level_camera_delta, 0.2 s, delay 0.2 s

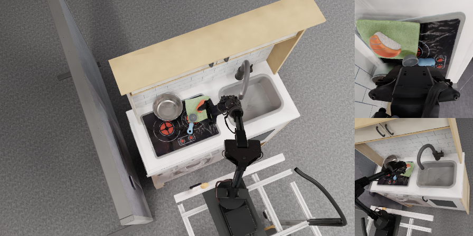R 100 1204 393, -63 77 -8, 19 6 -98, 43. Camera 1341, 0 95 30, 100 0 0

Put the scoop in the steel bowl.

R479499491527438475499
